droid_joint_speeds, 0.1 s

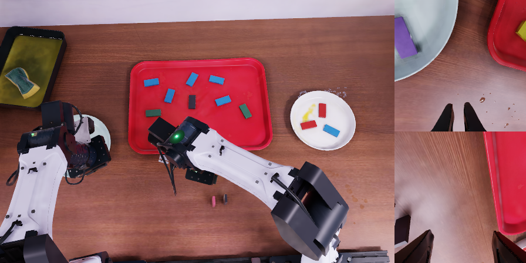R joints 50 113 88 -73 19 -20, 255 -21 94, 16 -31 -94, 93 -27 24, 46. L joints 9 84 56 -54 15 -12, 274 250 99, 18 -24 -95, 32 -90 29, 9. Camera 27 28 902, 36 -1 -93, -4 -100 0

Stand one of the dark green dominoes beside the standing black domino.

[-0.22, -0.27, -0.27, 0.36, -0.05, -0.04, 0.58, 0.05, 0.18, 0.23, -0.15, -0.06, -0.06, 0.52]
